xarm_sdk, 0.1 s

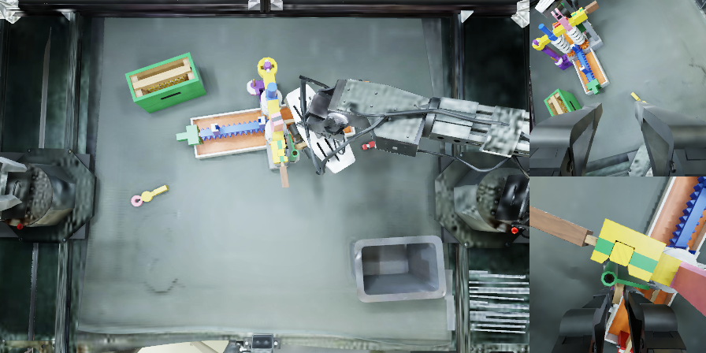R 101 -76 105, -7 11 -99, 86 52 -1, 13. L 11 308 320, 0 -68 -73, -92 29 -27, 32. Camera -5 -7 717, 7 1 -100, 1 -100 0
right.set_servo_cartesian([100.5, -75.9, 104.7, -179.6, -7.4, 121.2])
right.set_gripper_position(169)
left.set_servo_cartesian([11.2, 308.5, 320.3, -160.0, -38.9, -120.1])
left.set_gripper_position(423)

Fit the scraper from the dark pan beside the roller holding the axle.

right.set_servo_cartesian([103.4, -71.2, 107.4, -180.0, -7.8, 121.3])
right.set_gripper_position(155)
left.set_servo_cartesian([11.2, 308.6, 320.2, -160.0, -38.9, -120.1])
left.set_gripper_position(425)
